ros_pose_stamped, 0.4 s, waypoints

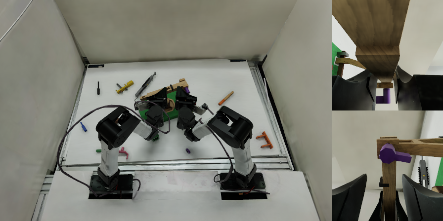R 409 -29 176, 99 -15 4, 4 2 -100, 56. L 422 53 167, 100 3 1, -2 2 100, 24. Camera -191 23 964, 53 2 -85, -1 -100 -3
right_pose: {position: {x: 0.4087, y: -0.0290, z: 0.1762}, orientation: {x: -0.445, y: 0.533, z: -0.540, w: 0.476}}
right_gripper: {position: 0.0564}
left_pose: {position: {x: 0.4218, y: 0.0530, z: 0.1666}, orientation: {x: 0.483, y: 0.509, z: 0.506, w: 0.502}}
left_gripper: {position: 0.0237}

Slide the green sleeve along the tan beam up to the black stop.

right_pose: {position: {x: 0.4095, y: -0.0289, z: 0.1693}, orientation: {x: -0.459, y: 0.531, z: -0.546, w: 0.457}}
right_gripper: {position: 0.0567}
left_pose: {position: {x: 0.4219, y: 0.0528, z: 0.1666}, orientation: {x: 0.483, y: 0.509, z: 0.506, w: 0.502}}
left_gripper: {position: 0.0000}
